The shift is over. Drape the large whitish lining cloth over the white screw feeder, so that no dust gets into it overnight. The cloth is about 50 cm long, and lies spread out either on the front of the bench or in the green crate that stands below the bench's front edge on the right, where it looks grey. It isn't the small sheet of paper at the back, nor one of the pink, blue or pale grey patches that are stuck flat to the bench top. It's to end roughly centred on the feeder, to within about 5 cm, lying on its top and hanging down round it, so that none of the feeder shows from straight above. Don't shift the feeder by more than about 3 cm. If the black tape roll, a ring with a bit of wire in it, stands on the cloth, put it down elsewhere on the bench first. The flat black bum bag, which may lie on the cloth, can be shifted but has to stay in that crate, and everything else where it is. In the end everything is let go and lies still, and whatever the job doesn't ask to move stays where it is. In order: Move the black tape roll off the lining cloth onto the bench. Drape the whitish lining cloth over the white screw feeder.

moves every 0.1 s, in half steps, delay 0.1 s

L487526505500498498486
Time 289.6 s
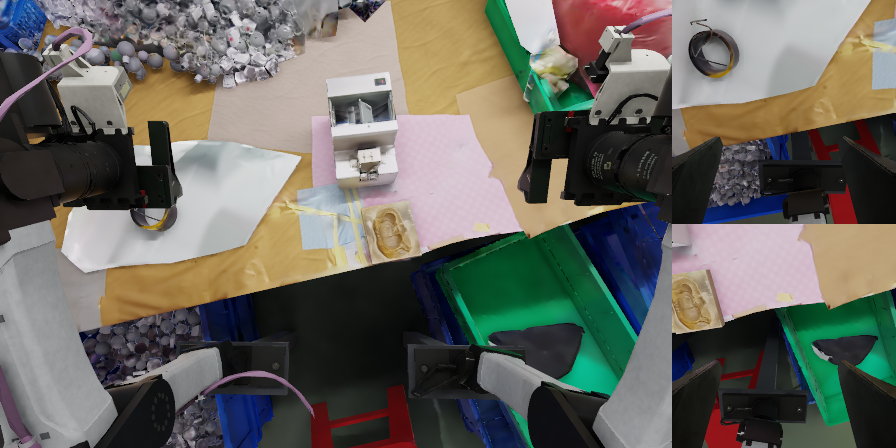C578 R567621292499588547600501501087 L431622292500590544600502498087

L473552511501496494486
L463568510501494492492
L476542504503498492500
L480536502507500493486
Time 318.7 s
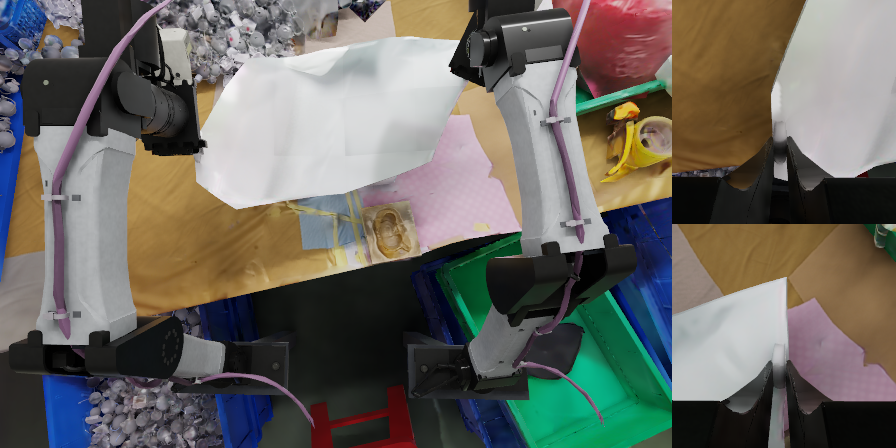C578 R552642348524577560590506456009 L442635312496593536600503504009

R525426515522500502492 L532472503509502495492
R524424517522500502492 L532474503509502495492
R526424519522500502492 L532472503509502495492
R522428516522500502492 L528472503509502495492
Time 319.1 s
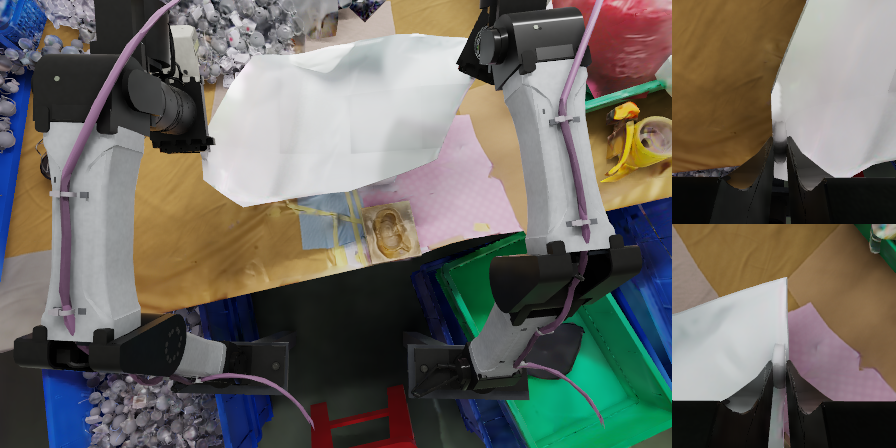C578 R554641349524576560590506457009 L445634313496593537600502505009

R517438514520500502492 L524472500509502495492
R511442513518500502492 L520474498507502495492
R509442513518500502492 L518474498507502495492
R509442513518500502492 L516474498509502495492
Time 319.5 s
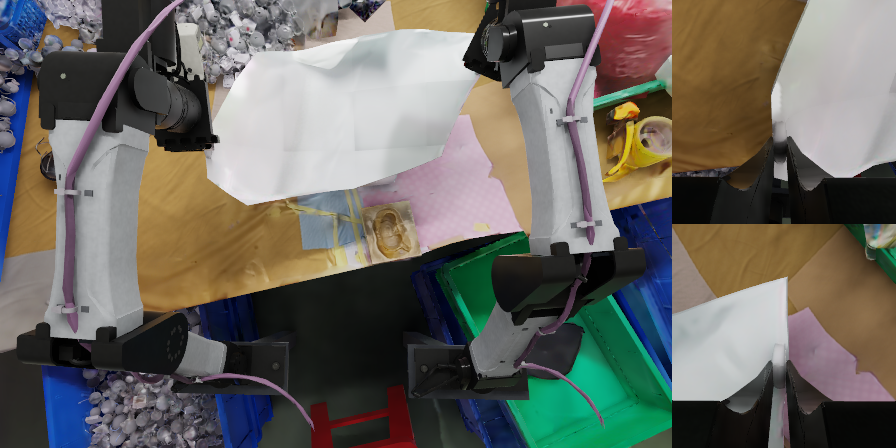C578 R556640349524576561590507457009 L446634313496593537600502505009

R509440513520500502492 L516474498509502495492
R507448511518502502492 L514476497506502497492
R506458505514502503492 L511478495506504497492
R502464500510502503492 L509486495
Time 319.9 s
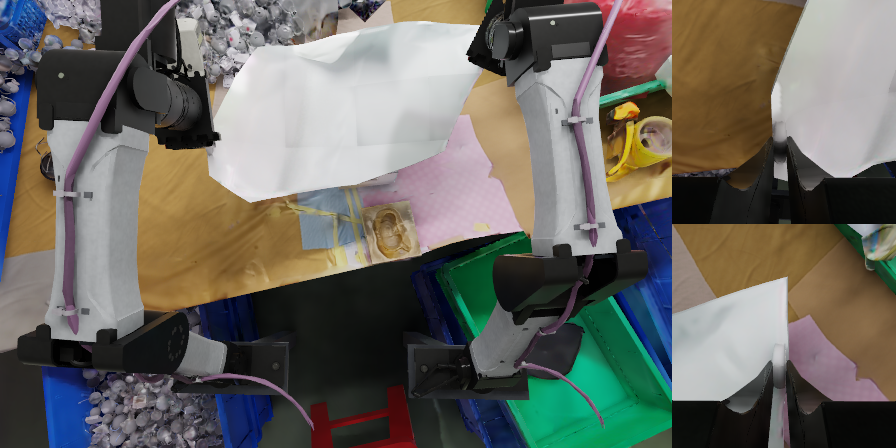C578 R557637351523573564590508458009 L447632314497592539600501506009

R502468500508502501492 L505494492
R500476498506502501492 L505494492
R500486496 L505494492
R501494494 L505498494
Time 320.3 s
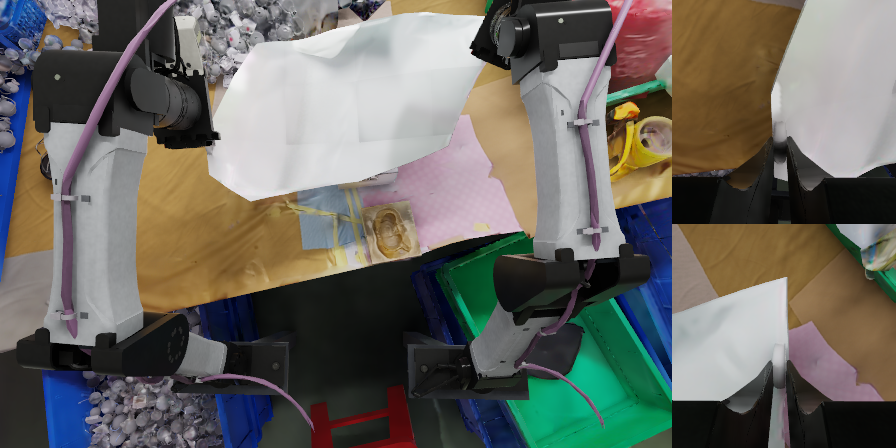C578 R557633351522571567591510459009 L447631314497592540600501506009

R500496496 L504502496
R500498496 L504506498
L502506498
R500504500 L502506498
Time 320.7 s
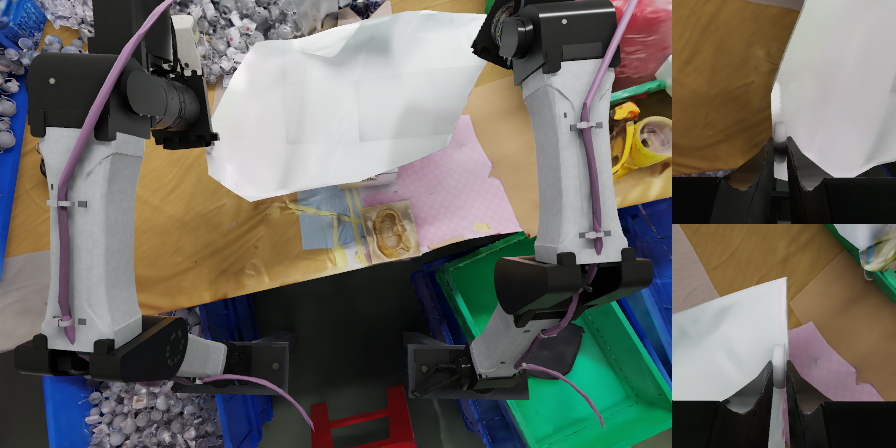C578 R557632351522571567591510459009 L448630313497591541600500506009

L500506498
L500506500
L500506500
L500504500
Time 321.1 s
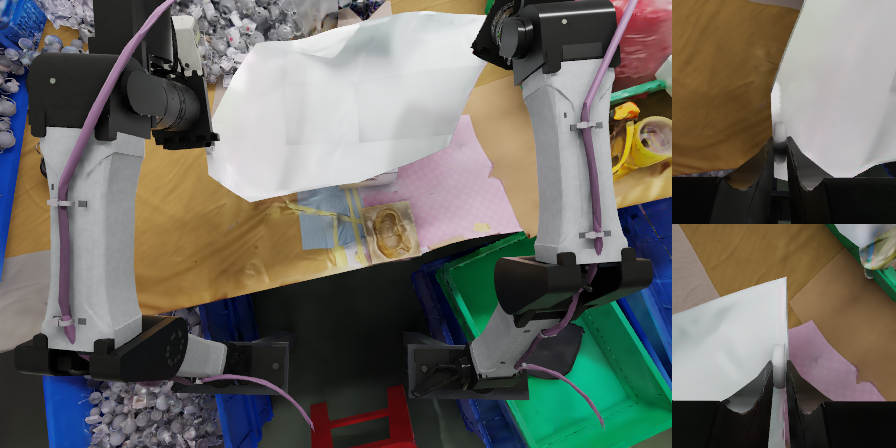C578 R557632351522571567591510459009 L448630313497591541600501505009

L502504500
L502504500
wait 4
R500532500498502502492 L500532500
R500562500496502502492 L500562500
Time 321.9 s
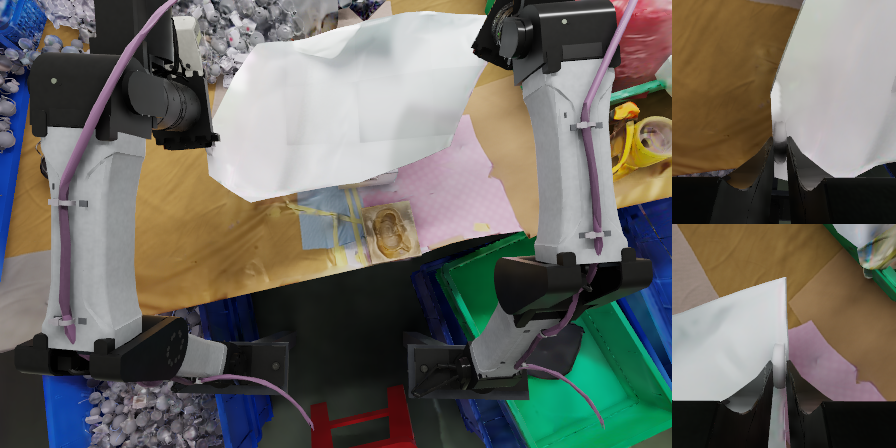C578 R557632351523571567590511458009 L448631313498591541600501505009

R500580496492502503492 L499568494
R499588492488502503492 L499566488496498500492
R499584494489502505492 L499564492
R499574492491502505492 L499558492
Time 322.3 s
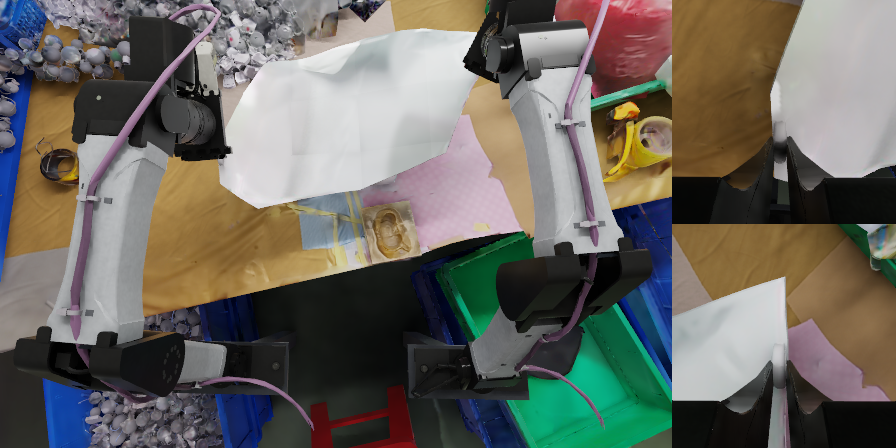C578 R557644352524573565589510456009 L448645314497592539600501504009

R499580488481498506492 L501564494501498492492
R493588487475496510492 L506570497500498484492
R489590491473496511492 L509564495496498479492
R486610495468494515492 L511566493494498477492
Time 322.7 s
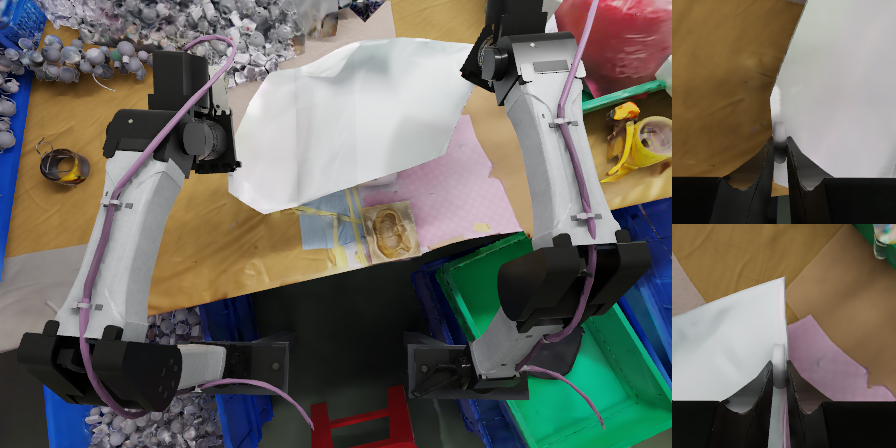C578 R557651351523576561588510454009 L448657313500592539600499503009

R488616499466492519492 L512568499499496474492
R490596499472492517492 L512558499498496476492
R482586500475488526492 L522558498497496470492
R472584501478484536492 L532564501498498464492
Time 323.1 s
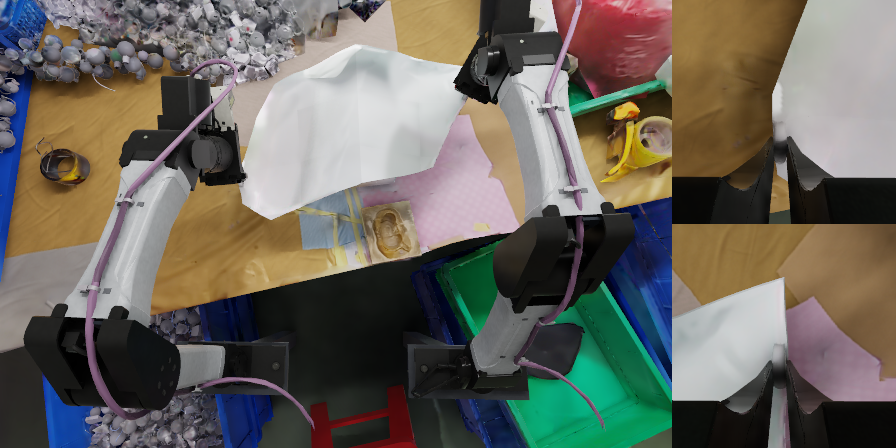C578 R557663350518584551587511452009 L449669312509592537599489503009

R472576499480486534492 L528554499495498467492
R462580496480484536492 L535554495491498467492
R456574496482482536492 L538552498493498467492
R454570495482482538492 L538552498493498467492
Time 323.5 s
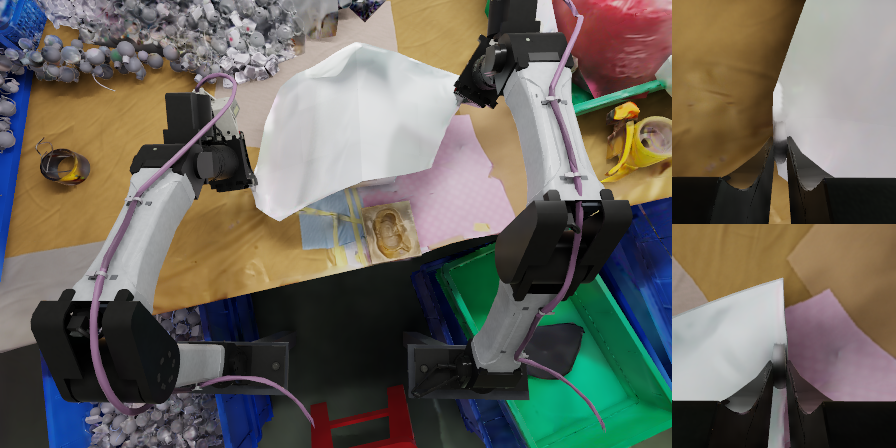C578 R555670351505589546586520452009 L454677312522590538597475503009

R460560494485484531492 L528536497493498473492
R462554494487484527492 L524528498492496477492
R463550492487484525492 L522526500494496479492
R465550492487484525492 L522528500494496479492
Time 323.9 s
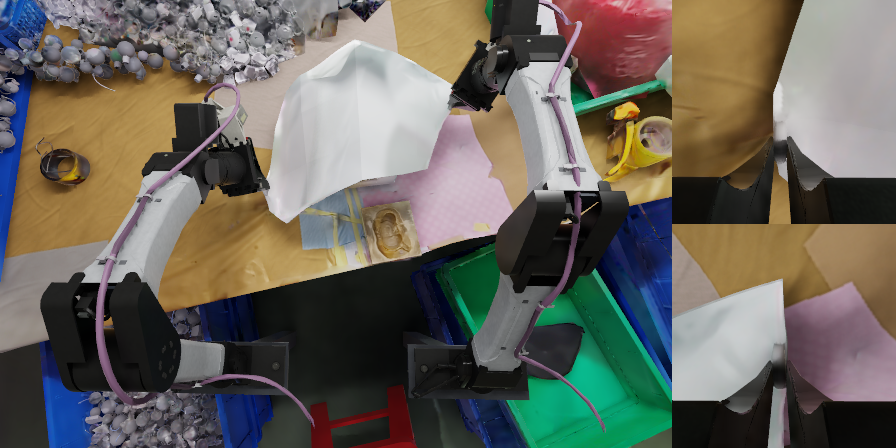C578 R552673351493590543584529454009 L458682312532588536594465503009

R467552493488482523492 L520524500494496481492
R469548493488484521492 L518520500494496483492
R469546493488484519492 L516520500496496483492
R471544491488484519492 L516520500496496483492
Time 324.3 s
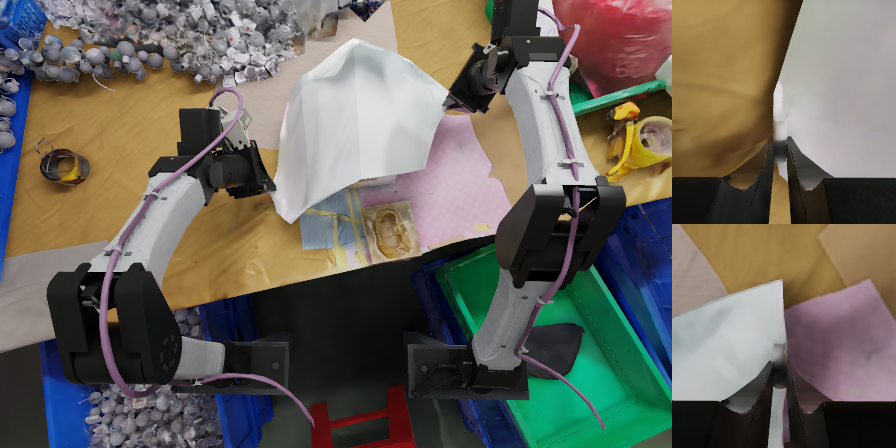C578 R550676351486590542582534455009 L461685312538585536591459503009

R471546491488484519492 L518520500493496485492
R475544489490486517492 L514516499493498487492
R477542490491486513492 L508514501495496489492
R481540488491486511492 L504510500495496491492
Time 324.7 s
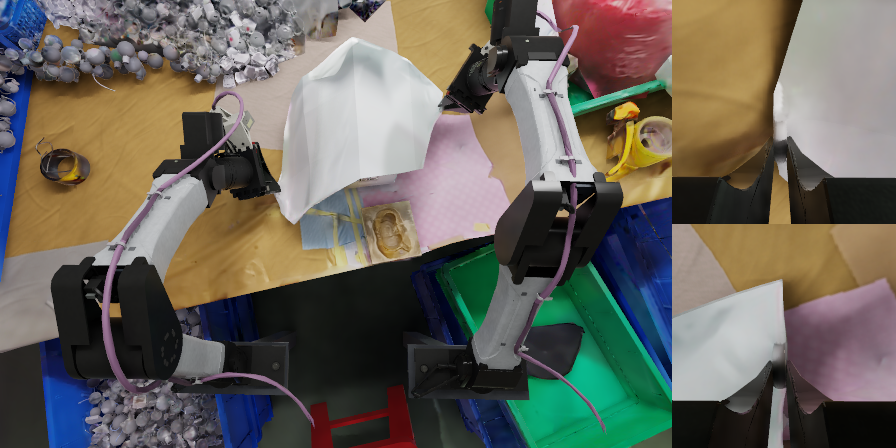C578 R549677351481590540581537455009 L462687312541584536589455503009

R481540488491486509492 L504510500495496493492
R483540488491486509492 L504508500495496493492
R483540488491486509492 L502508500495496493492
R487536491493488507492 L502506502496496496492
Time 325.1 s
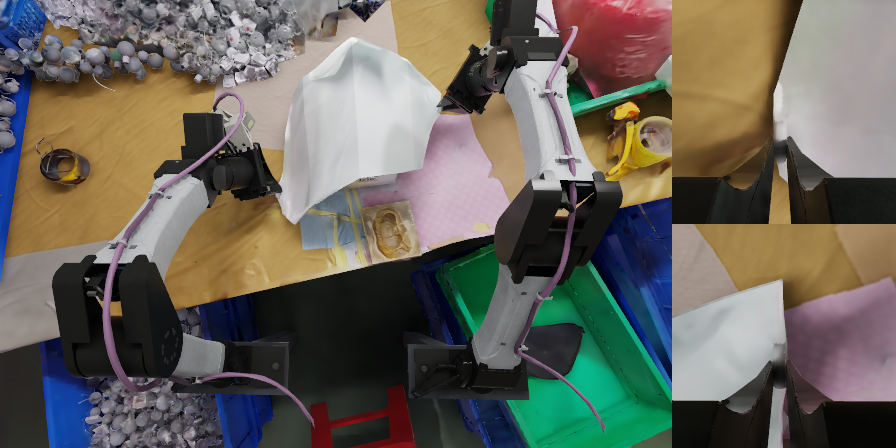C578 R547679351478590538581539456009 L463688312543583534588453503009

R493524491496490504492 L498504504
R499512494498494500492 L498502504
R503510494 L496500504
R503508494 L496500502
